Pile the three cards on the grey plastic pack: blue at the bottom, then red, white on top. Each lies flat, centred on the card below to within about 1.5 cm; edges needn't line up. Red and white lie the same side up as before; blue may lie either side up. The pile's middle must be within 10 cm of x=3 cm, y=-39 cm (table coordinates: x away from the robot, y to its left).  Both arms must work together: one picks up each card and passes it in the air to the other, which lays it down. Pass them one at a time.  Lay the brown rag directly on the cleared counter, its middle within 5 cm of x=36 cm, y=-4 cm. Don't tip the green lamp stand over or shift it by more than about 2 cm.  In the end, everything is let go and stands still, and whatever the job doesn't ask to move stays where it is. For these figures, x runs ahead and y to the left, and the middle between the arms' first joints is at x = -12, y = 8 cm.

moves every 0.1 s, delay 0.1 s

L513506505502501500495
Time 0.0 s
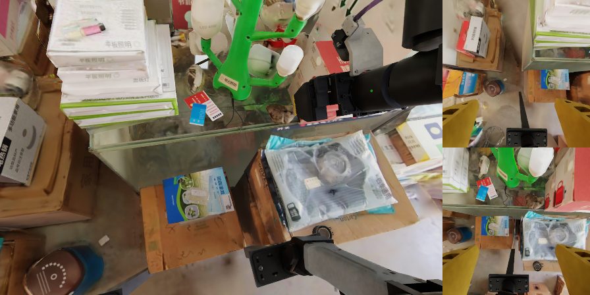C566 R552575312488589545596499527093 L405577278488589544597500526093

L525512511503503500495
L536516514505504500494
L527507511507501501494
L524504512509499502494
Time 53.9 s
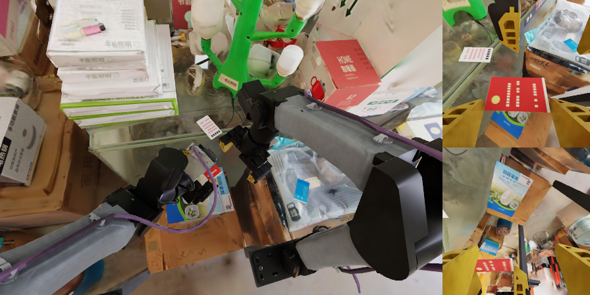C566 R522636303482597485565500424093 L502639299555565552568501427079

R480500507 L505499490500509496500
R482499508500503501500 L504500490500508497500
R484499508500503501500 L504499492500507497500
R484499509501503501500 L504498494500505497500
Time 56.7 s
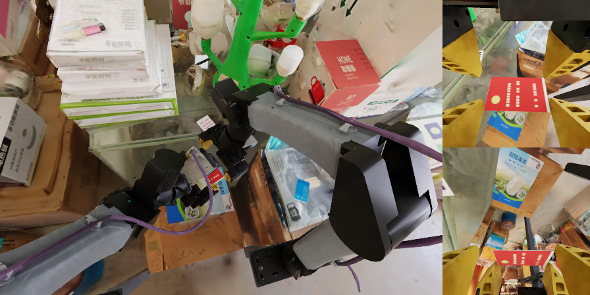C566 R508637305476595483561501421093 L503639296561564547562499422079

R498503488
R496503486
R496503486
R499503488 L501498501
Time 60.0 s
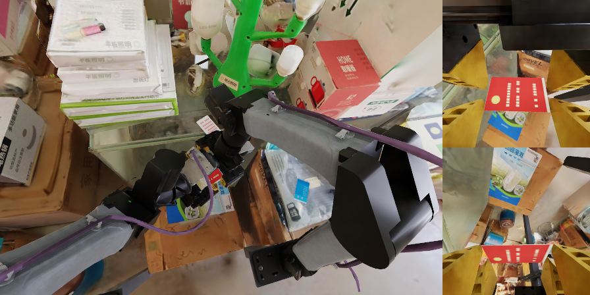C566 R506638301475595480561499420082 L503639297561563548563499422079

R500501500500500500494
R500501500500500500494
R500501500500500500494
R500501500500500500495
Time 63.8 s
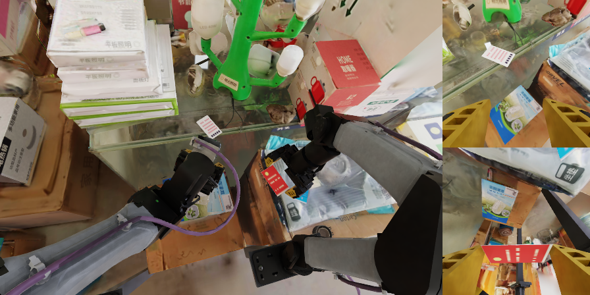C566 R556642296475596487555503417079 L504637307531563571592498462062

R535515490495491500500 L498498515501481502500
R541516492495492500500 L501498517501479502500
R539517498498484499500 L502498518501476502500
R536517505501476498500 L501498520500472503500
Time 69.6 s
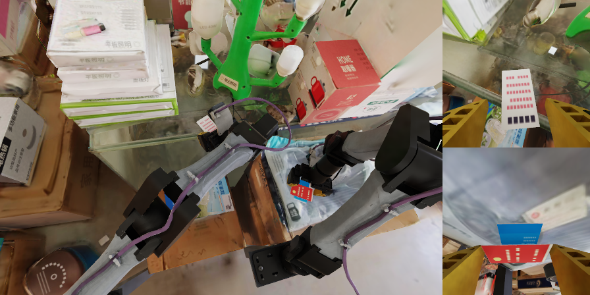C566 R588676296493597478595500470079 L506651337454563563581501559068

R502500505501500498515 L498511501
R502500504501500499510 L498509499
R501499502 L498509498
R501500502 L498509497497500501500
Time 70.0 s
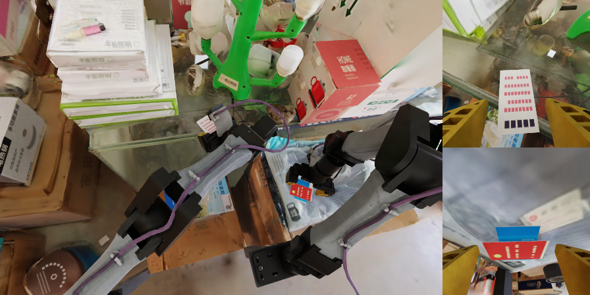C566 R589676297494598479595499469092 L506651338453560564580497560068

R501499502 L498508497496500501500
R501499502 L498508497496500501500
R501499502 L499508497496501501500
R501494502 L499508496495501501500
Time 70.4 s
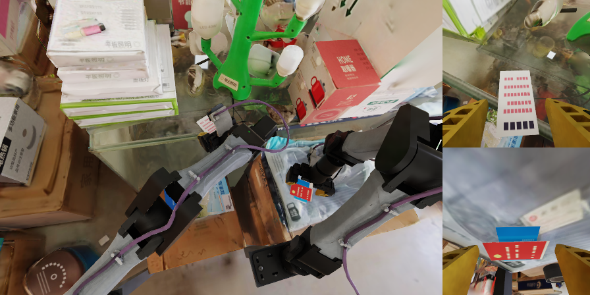C566 R589676297494598479595499469092 L506652339453559565579496561068

R500488501 L499508496495501501500
R500480500 L499508496495501501500
R499474499 L499508496495501501500
R499472499 L499507496496501501500
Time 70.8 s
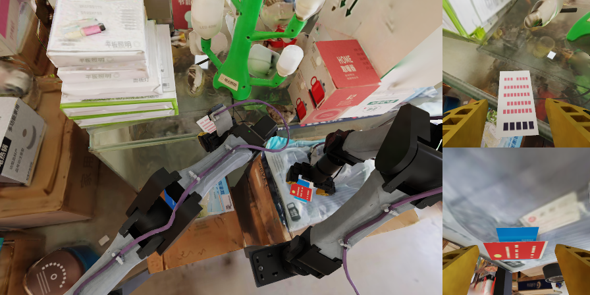C566 R589674297494598479595499469092 L506652339452560565579497561068

R499473499 L498507496496501501500
R498476497 L498507496496501501500
R498479496 L498507496496501501500
R498479497 L498507496496501501500
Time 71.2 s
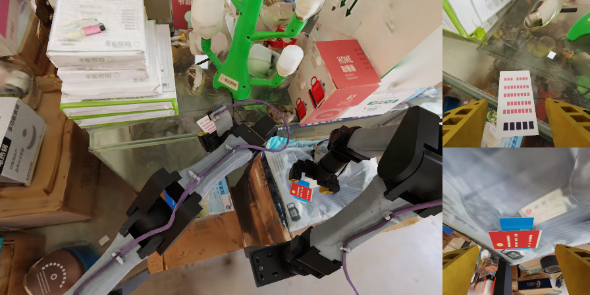C566 R589670298495598479595499469093 L506652339452560565579497561068

R499479498 L498507496496501501500
R499479498 L498507496496501501500
R499480498 L498507496496501501500
R499483498 L498507496496501501500
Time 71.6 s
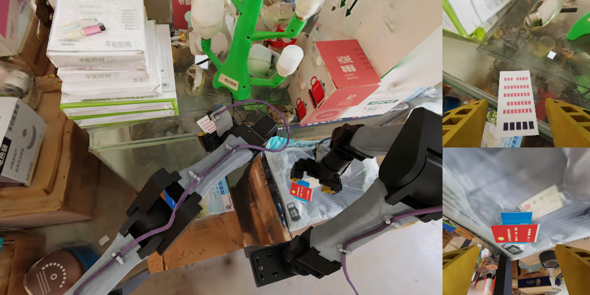C566 R589667298495598479595499469093 L506652339452560565579497561068

R499486498 L498507496496501501500
R499488498 L498507496496501501500
R499489499 L498507496496501501500
R499489499 L498507496496501501500
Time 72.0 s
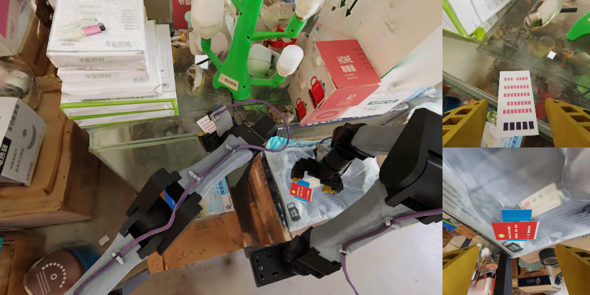C566 R589666297494597478595499469093 L506652339452560565579497561068

R499491499 L498507496496501501500
R499494499 L498507496496501501500
R499498499 L498507496496501501500
L498507496496501501500
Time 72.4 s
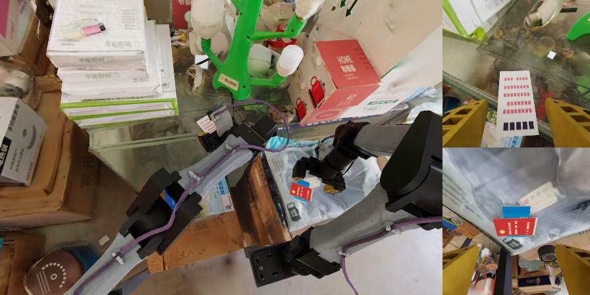C566 R589663297495598479595499469093 L506652339452560565579497561068

L498507496496501501500
L498507496496501501500
L498507496496501501500
L498507496496501501500
L498507496496501501495
L498507496496501501495
L498507496496501501494
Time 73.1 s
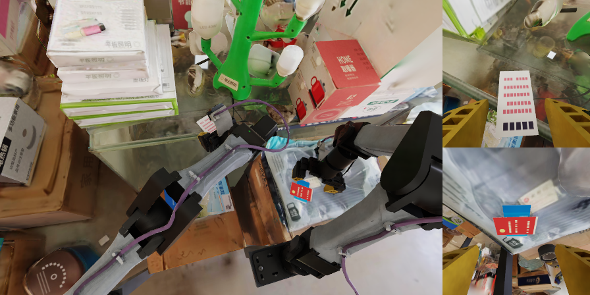C566 R589663297494598479595499469093 L506651339452559565579497561064

L498507496496501501494
L499507496496501501494
L499507496496501500494
L499507497496501500494
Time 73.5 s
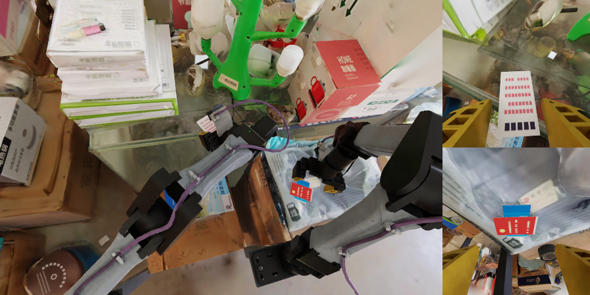C566 R589663297494598479595499469093 L505651338452559565579498561057

L500507497496501500494
L500507497497501499494
L500507497497501499494
L501507497497501499494
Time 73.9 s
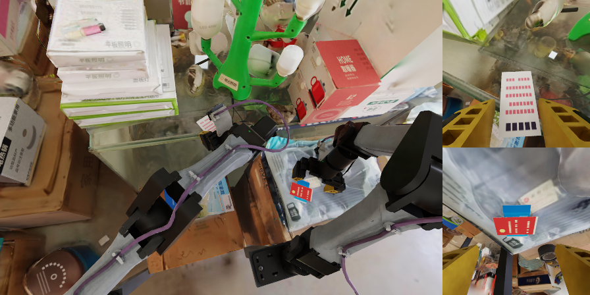C566 R589663297494598479595499469093 L505651338451559564579499561049

L501507497497501499494
L501507497497501499494
L501507497497501498494
L501508497497501498495
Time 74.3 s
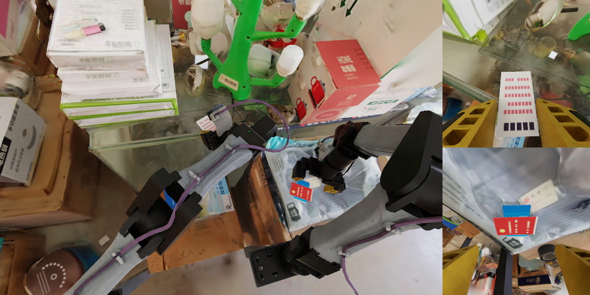C566 R589663297494598479595499469093 L505651338451559564579499561044

L501508497497501498495
L501508497497501499507
L501508497497501498500
L501503497497501498500
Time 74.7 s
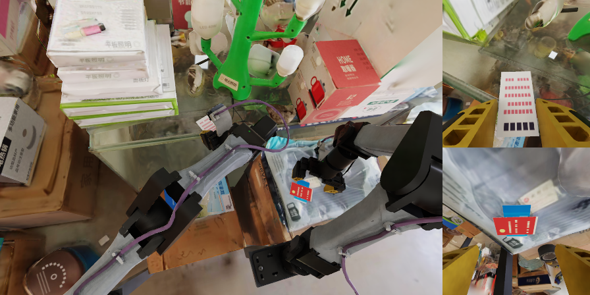C566 R589663297494598479595499469093 L505651338451559564579499561044

L501498497497501498500
L501492497497501498500
L501487497497501498500
L501479497497501498500
L501471497497501498500
L501472497
L503473498
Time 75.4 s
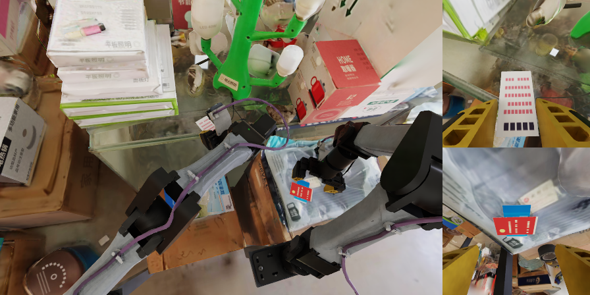C566 R589663297494598479595499469093 L504651337452563561579502561044

L504474500
L505473501503500499500
L505473501503500498500
L506474502504500498500
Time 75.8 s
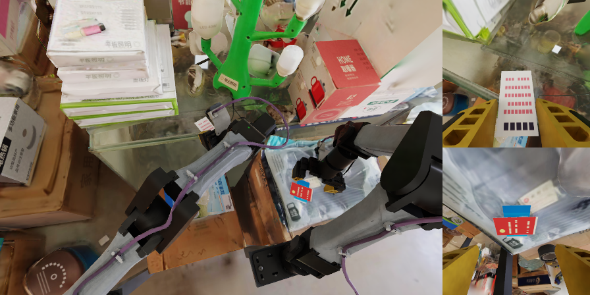C566 R589663297495598479595499469093 L504651336452565559580504560044

L505475504506500498500
L506476505507500498500
L506476506508500498500
L506477506508500498500
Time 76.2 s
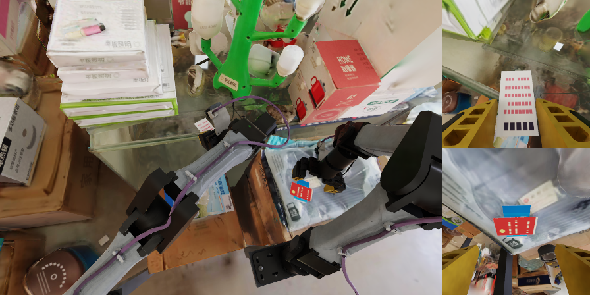C566 R589663297495598479595499469093 L504650336451565558580506560044

L504478507507500498500
L503478507507499498500
L504481506506500498500
L503488504505500499500
L501496501
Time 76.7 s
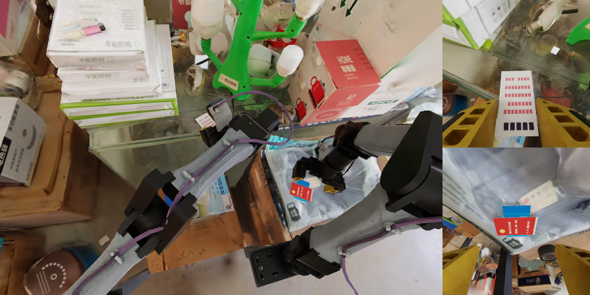C566 R589663297495598479595499469093 L504644338452563562579501561044

L500504499
L499510497
L499511497
L500507498
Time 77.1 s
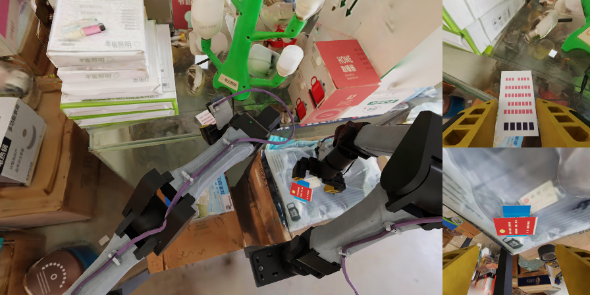C566 R589663297495598479595499469093 L504644338452562563579500561044

L500505499
L500505499
L500505499
L500505499
L500505499
L502491495
L504478490
L506472483499504500500
L506469478499509499500
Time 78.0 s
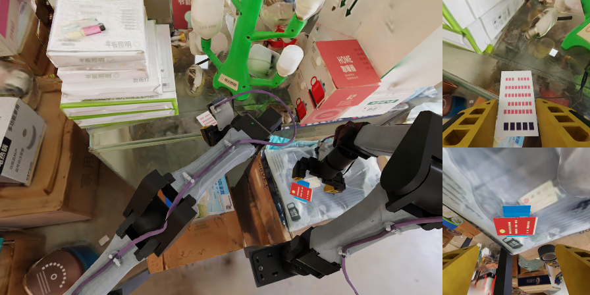C566 R589663297495598479595499469093 L506642336453562563580501559044

L501475476500516499500
L504478483502522495500
R489491497500500500495 L508484492504523493500
R477482494500500500495 L515489499504522491500
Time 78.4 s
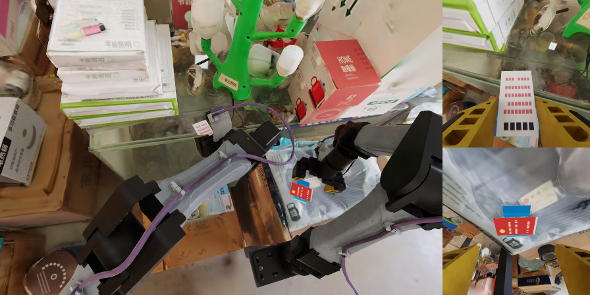C566 R589663297495598479595499470091 L501638325459562567589509545044

R467473490500500500494 L519493501504522491500
R472475486499502500494 L518493503503517492500
R471475481497503502494 L517491501502517492500
R468476478495504502494 L517489500503518492500
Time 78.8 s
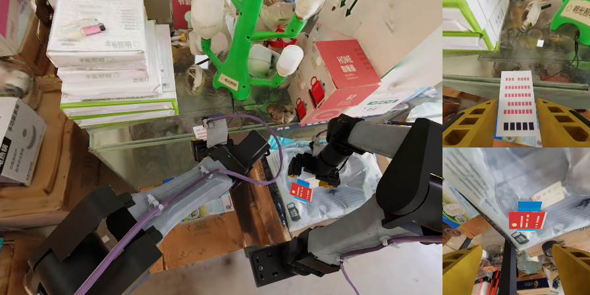C566 R582656299498599483596497473082 L502639323472562573595507530044

R460472475495504503494 L513490495502520493500
R468477478496504502494 L513489498502516493500
R468479478495509503494 L515488498502519492500
R465481477494514503494 L514488495502523492500
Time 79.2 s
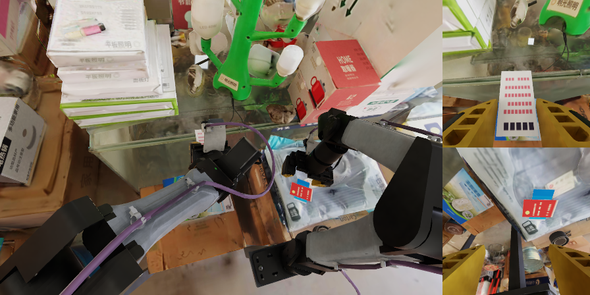C566 R573649297498599484596498472074 L502639319483563576598507516044

R469485478494513503495 L511490494501520493500
R468486480495518503500 L514488494502523492500
R468489481494524503500 L515487495503526491500
R463490482494528503500 L510489490502529492500
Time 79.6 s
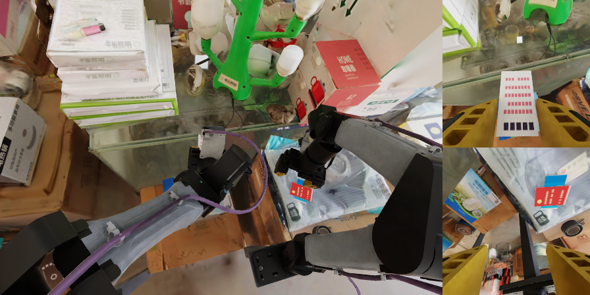C566 R563645296494598483592499461070 L502640313499565576600507495044

R461489483494530504500 L511487490502531492500
R462488483494532503500 L515485491503532491500
R463488483494533503500 L517484489504534490500
R460488489494530503500 L517485487504534491500
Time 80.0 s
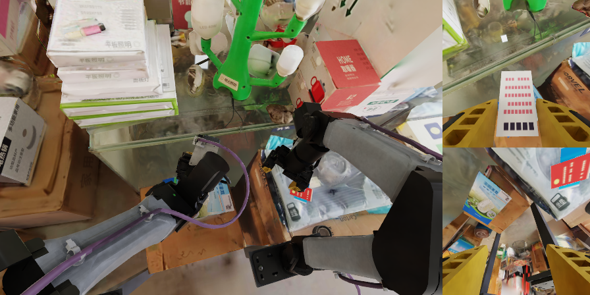C566 R551642296487598485580502440070 L500642307518568571595506470044

R459487495494527503500 L516485486503535491500
R471490497494521502500 L518483492504527491500
R473487508496515501500 L518482493504524491500
R473487515497511501500 L517483491504523491500
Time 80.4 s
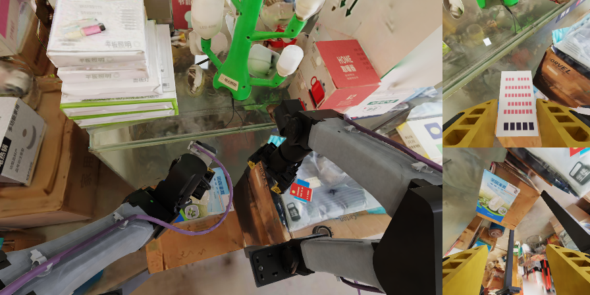C566 R540639297482597487568502426070 L500642303535568564586504449044

R468486520496507500500 L514484489503524491500
R476490512496505501500 L512484493504519492500
R475494508495505500500 L512483492504521491500
R474498503494505500500 L513484490504522491500
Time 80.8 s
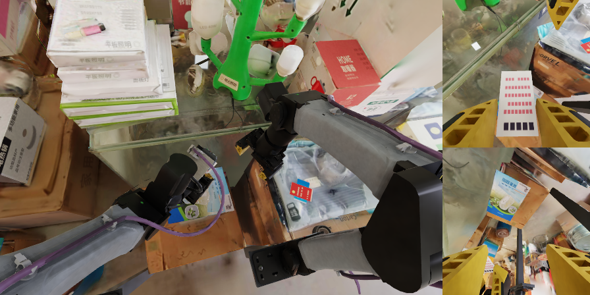C566 R531636305481597488566504425070 L500643299545569557577502436044

R469499505495504500500 L510484489503522492500
R478499503496504500500 L511483492503518492500
R482500501496504500500 L512483495503514492500
R485501500497504500500 L511486496503510492500
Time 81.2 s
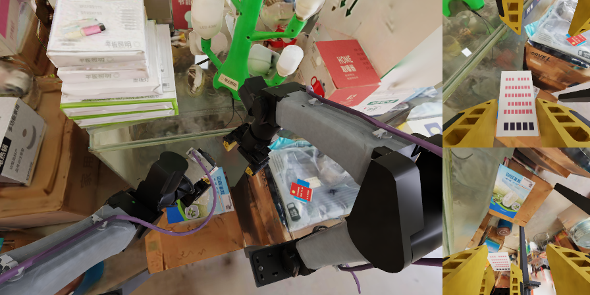C566 R523636307481597487565502424070 L501642297554568551568502426044

R484502500497503500500 L509488497502508493500
R485502499497503500500 L508487499502506493500
R487501501498503500500 L508486501502506493500
R488501502498503500500 L508486501503505493500
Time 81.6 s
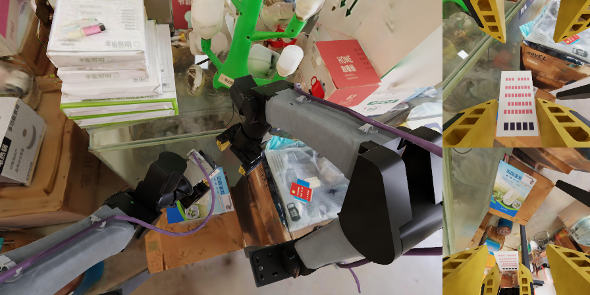C566 R518637307482597485565500424070 L501642296556567548565500424044

R489501502499503501500 L507488501502504495500
R489501502 L506492500502503496500
R489501502 L503497500
R491501503
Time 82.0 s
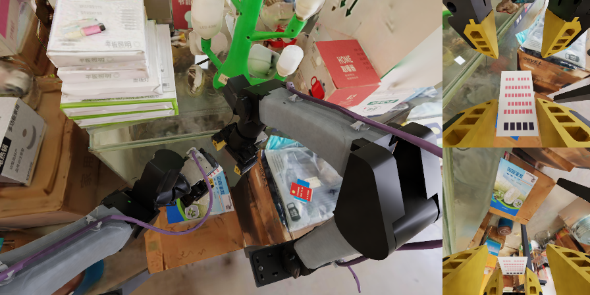C566 R515637307482597484565500424070 L503638297562563548562499422044

R493501503
R496500502 L499502500
R497500502 L499503500
R497500502 L499503500
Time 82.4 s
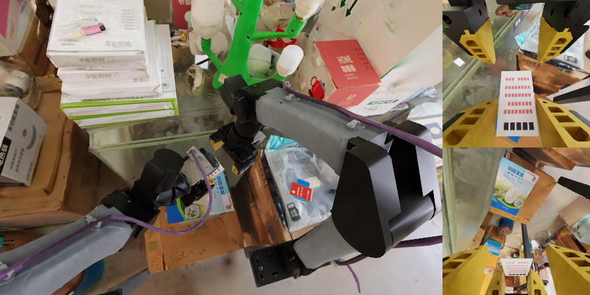C566 R514637308482597485564500423070 L504638297562562548562499421044

R497500502 L499503500
R497500501 L499503500
R498500501 L499503500
L499503500
L499503500
